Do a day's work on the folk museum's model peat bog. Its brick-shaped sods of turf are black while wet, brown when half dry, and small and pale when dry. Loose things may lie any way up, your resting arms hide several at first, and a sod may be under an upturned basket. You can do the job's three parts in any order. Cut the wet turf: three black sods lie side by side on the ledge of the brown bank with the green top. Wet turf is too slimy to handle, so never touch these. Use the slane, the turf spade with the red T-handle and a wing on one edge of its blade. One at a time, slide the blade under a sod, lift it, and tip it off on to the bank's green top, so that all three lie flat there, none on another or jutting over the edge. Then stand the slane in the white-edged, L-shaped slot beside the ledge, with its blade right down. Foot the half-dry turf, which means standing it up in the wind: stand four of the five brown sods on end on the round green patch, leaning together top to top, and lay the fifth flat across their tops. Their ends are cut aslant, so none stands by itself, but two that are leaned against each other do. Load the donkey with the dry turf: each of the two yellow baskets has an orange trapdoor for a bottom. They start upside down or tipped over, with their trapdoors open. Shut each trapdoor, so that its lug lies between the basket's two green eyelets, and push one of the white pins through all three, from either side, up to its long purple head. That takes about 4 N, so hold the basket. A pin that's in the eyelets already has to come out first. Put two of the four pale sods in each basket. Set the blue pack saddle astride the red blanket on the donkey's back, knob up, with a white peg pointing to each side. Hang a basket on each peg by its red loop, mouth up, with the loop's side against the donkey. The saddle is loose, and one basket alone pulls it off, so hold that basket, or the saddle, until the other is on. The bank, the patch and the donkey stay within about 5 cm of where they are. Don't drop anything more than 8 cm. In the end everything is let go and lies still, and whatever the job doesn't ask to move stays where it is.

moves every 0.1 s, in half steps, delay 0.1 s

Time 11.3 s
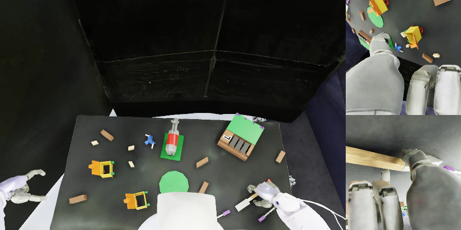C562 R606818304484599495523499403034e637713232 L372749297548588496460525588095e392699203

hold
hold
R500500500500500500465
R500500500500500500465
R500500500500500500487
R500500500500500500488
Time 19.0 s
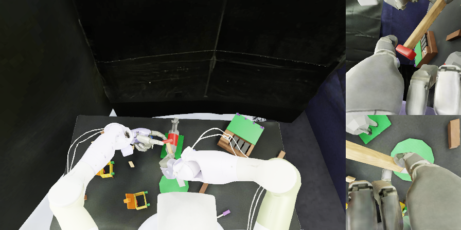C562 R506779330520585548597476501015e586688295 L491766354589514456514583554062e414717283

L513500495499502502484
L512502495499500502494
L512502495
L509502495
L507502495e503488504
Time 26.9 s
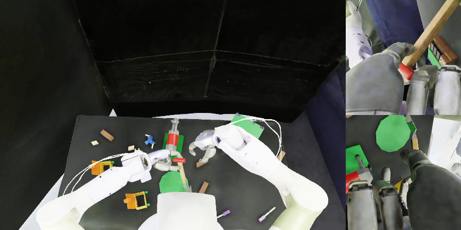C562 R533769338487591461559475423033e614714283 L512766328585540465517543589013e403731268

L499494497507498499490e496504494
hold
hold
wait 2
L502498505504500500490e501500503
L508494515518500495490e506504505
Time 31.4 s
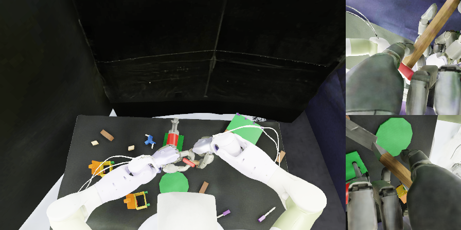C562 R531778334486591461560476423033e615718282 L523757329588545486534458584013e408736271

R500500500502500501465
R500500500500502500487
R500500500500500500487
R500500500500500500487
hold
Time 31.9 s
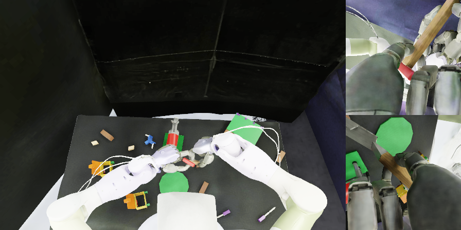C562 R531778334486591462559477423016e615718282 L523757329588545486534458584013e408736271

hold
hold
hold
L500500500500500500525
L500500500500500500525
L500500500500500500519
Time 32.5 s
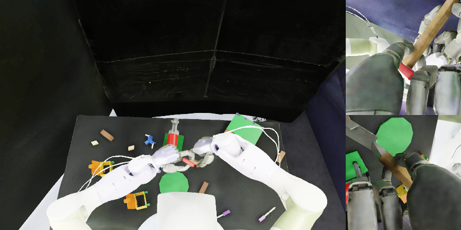C562 R531778334486591462559477423016e615718282 L523757329588545486534458584023e408736271

hold
hold
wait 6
L493494501499502502500e496496498
L476482504501504507500e487486491
L454468507502506514500e473474482
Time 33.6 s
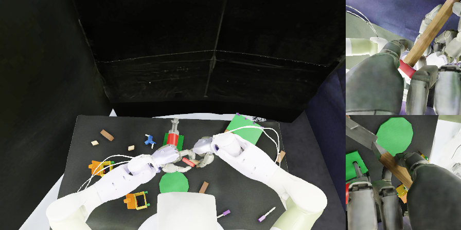C562 R531778334486591462559477423016e615718282 L522756329587546485536459584033e407735270

L437456507502506519500e466466474
L425448503502506523500e462462468
L422446495503506526500e463460466
L427450491502506523500e468464466
L441462489500504518500e476470472
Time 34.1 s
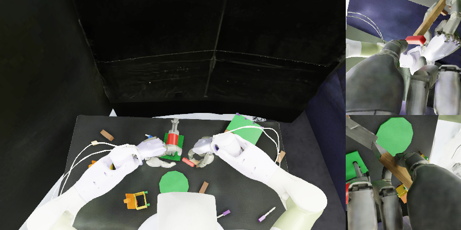C562 R531778334486591462559477423016e615718282 L504744329576563481548466581033e399727264

L464478491501502512500e486482482
L486492497e495494493
hold
hold
hold
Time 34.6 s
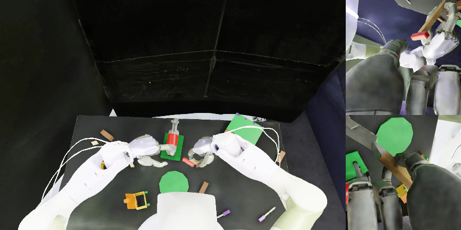C562 R531778334486591462559477423016e616717282 L498740328571568481552469580033e396723260

hold
R510512507506502496490e501498498
R535540524520504487490e508494493
R570570543537506476490e514488485
R595586551548504470490e521484479
R607582546554498471490e524484474
R603570531554492475490e527484469
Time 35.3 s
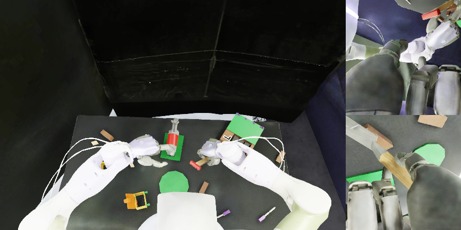C562 R547794343503600491554491417016e619715278 L498740328571568480552469580033e396723260

R589556510548488484490e525486468
R565540494538484490490e521488470
R543528485527486495490e516492477
R524514487516492499490e509494487
R509504495507498499490e503496495
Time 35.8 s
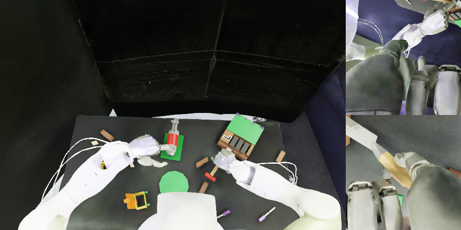C562 R565806344513595528564513424016e624712272 L498740328571568480552469580033e396723260

hold
hold
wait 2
R505506504498496499490
R510510507496494498490
R512510512
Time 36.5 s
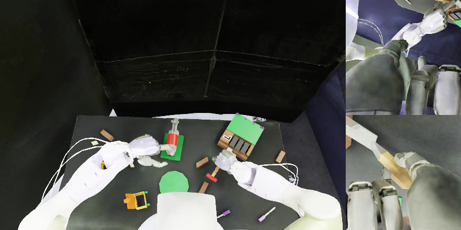C562 R567807344513595529565514426016e624712272 L498740328571568480552469580033e396723260

R514508518500496500490
R514504520
R514502522e488490516
R509502518e488490516
R511498519
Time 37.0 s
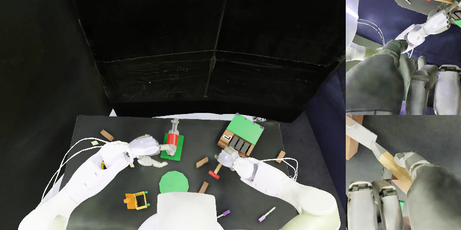C562 R570809349512595529567513427016e622711274 L498740328571568480552469580033e396723260

R514500520
R508500515
R506502514501500498490
R511502519
R514502520503500499490
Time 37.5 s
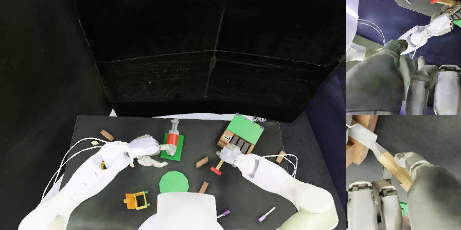C562 R573809354513595529567513427015e621711276 L498740328571568480552469580033e396723260

R513502520
R507502512
R505502512503500499490
R509502513e489494513
R507500512e489492513
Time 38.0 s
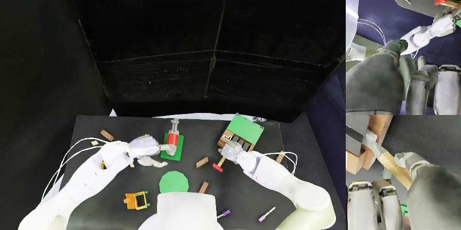C562 R576810358514594531567514427015e620712278 L498740328571568480552469580033e396723260

R503490508505500498490
R500482500511500501490
R501474498510500503490
R501472498508500502490
R502470501506500501490
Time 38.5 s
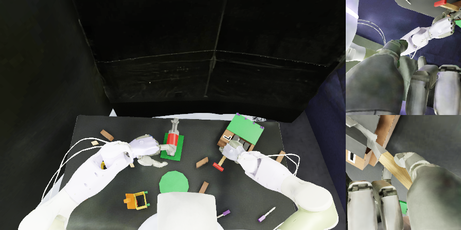C562 R577806358513592537567519429015e620710277 L498740328571568480552469580034e396723260

R503472499505500503490
R503482499
R502494501e496488503
Re495490506
R499498502
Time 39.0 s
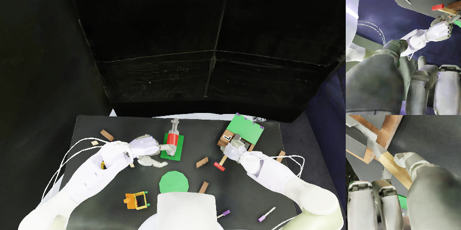C562 R577801358512591540567522429015e622707274 L498740328571568480552469580034e396723260

hold
hold
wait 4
R498498513499504502490
R497496523496508503490
R498496528494508504490
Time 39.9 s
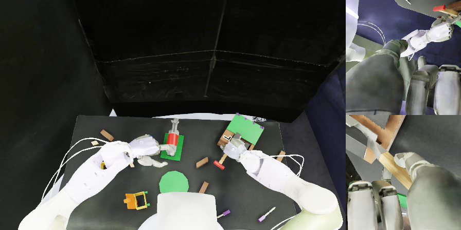C562 R577801360512591539565522428015e621707276 L498740328571568480552469580034e396723260

R498496528494506504490
R498496526496506503490
R498496526496508503490
R498498526494508504490
R497498525494508504490
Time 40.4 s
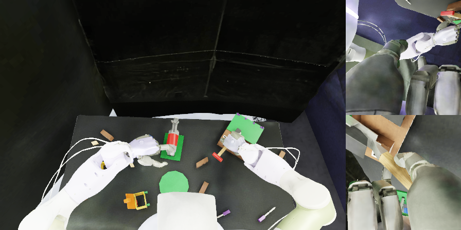C562 R577799368512593534559521422015e617708280 L498740328571568480552469580034e396723260

R497498525496508503490
R498496526496506503490
R498496526494506504490
R498496528494508504490
R498498528494508504490
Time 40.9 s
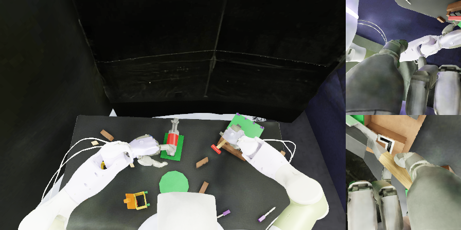C562 R576798375511595529553519417015e613709284 L498740328571568480552469580034e396723260

R497498525494508504490
R497496523493506505490
R499492524492506507490
R501492525489506508490
R499492524489506508490
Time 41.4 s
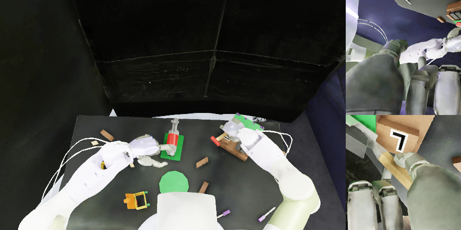C562 R576796382507597522546516413015e608711288 L498740328571568480552469580034e396723260

R504488515485502513490
R507484508480498517490
R508484506478498518490
R505484507478498518490
R495488497486500511490
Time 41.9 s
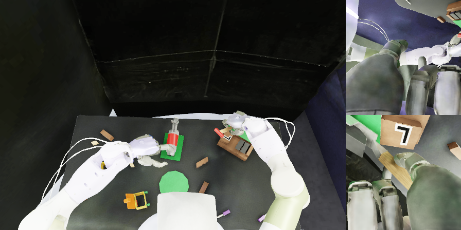C562 R578792386494600505543508410015e603714292 L498740328571568480552469580034e396723260

R484496488493500505490
R483498485
R481500484
R481500484
R483500485
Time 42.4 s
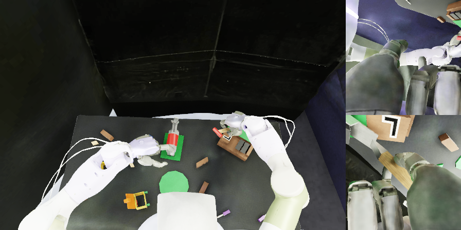C562 R573791383489599500543505410015e603714292 L498740328571568480552469580034e396723260

R490500488
R490500488501500498490
R487500489
R489498490503500499490
R491498491
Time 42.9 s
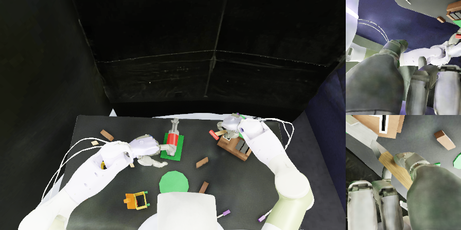C562 R569791379490600501543505410015e606711290 L498740328571568480552469580034e396723260

R495500493
R495498493502500496490
R495496493
R494496495502500496490
R495498496
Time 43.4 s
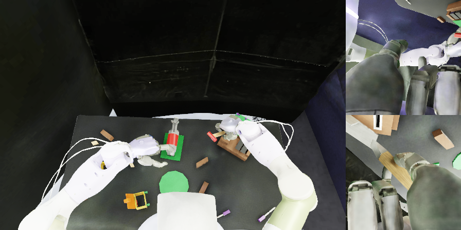C562 R567790378492600503544506410015e607710289 L498740328571568480552469580034e396723260

R494496495501500498490
R496496494502500496490
R498498495
R497498496
R495498496501500498490
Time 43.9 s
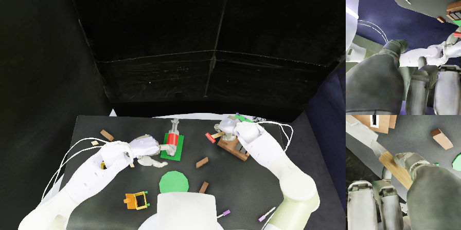C562 R566790376494600504544506410015e608708288 L498740328571568480552469580034e396723260

R495498496504500497490
R497498496
R497496496
R495496496501500498490
R495498496502500496490
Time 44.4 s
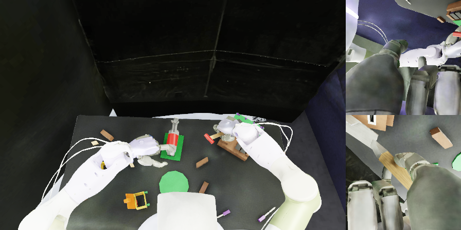C562 R564789375495600506544507411015e609707287 L498740328571568480552469580034e396723260

R495498496
hold
hold
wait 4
R508502493502498496490e504496495
R527508477506494487490e516484486
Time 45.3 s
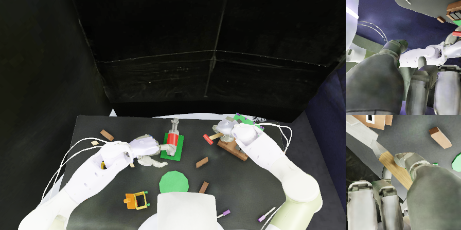C562 R564789374497600507544507411015e610706286 L498740328571568480552469580034e396723260

R544516457511488478490e527474473
R553520433514482476490e537466460
R548522412515478478490e543466448
R532522398514476485490e544470442
R512518390512476495490e540476442
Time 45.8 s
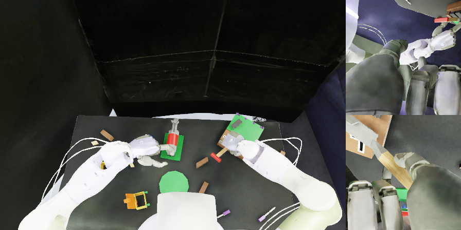C562 R575794357514597519559507420015e618699277 L498740328571568480552469580034e396723260

R491512395510478503490e535484446
R479506416506482505490e526492457
R483502449505490504490e515498474
R494500481e505498489
hold
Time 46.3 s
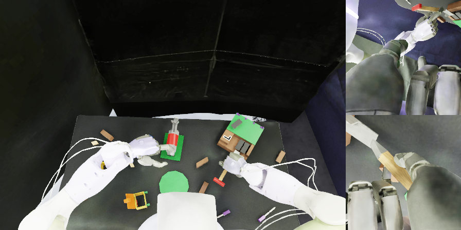C562 R573797336510596527571512431015e625696267 L498740328571568480552469580034e396723260

hold
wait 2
R497510505e499512506
R500536513e500538513
R506560514e502556514
R508552506e502548510
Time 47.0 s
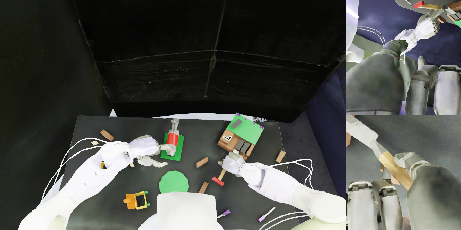C562 R573802338510595528571513431015e625700268 L498740328571568480552469580034e396723260

R504526500e501522503
R501506498
hold
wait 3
R504508506500498500490
R507516512502496501490
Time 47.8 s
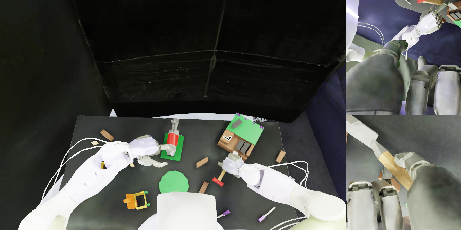C562 R574807339510596528571513431015e625705269 L498740328571568480552469580034e396723260

R510512516
R513506520
R509502518
R509502518e487492518
R513502520501498498490e484490519
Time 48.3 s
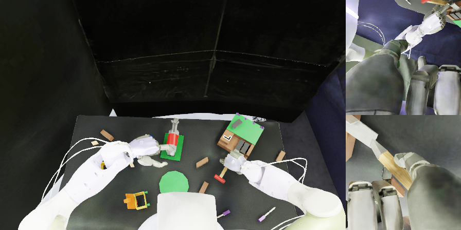C562 R577809343509595528572514432015e624706272 L498740328571568480552469580034e396723260

R511500519
R511500519
R514502522502500501490
R508502515
R507502512503500499490
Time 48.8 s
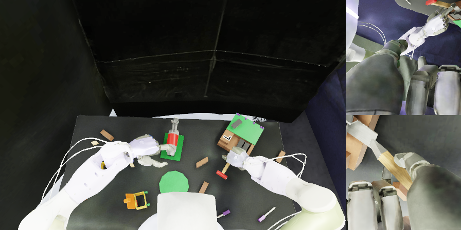C562 R580809349509595530573514433015e621706275 L498740328571568480552469580034e396723260

R511502519
R509502513
R505502512
R508502515501500498490
R508502515
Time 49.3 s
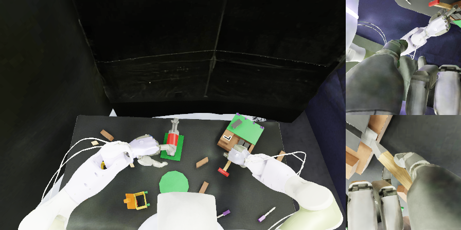C562 R583810353510595531573514433014e620707277 L498740328571568480552469580034e396723260

R505494507506500501490
R501486503511500501490
R502478501509500500490e504482493
R500472500508500502490e504478493
R499468502507500504490
